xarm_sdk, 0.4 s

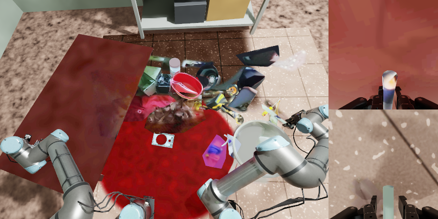R 586 -742 19, 12 15 -98, -77 63 0, 40. L 337 893 302, 15 55 -82, -97 26 0, 20. Camera 146 -2 1266, 40 9 -91, 3 -100 -8
right.set_servo_cartesian([586.0, -742.2, 18.8, 179.9, 11.4, -129.4])
right.set_gripper_position(384)
left.set_servo_cartesian([337.0, 893.0, 302.2, 179.8, 35.0, -105.2])
left.set_gripper_position(198)

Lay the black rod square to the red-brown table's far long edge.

right.set_servo_cartesian([586.0, -740.0, 17.6, 179.9, 11.4, -129.4])
right.set_gripper_position(381)
left.set_servo_cartesian([337.3, 893.6, 300.4, 179.7, 34.9, -105.2])
left.set_gripper_position(1)
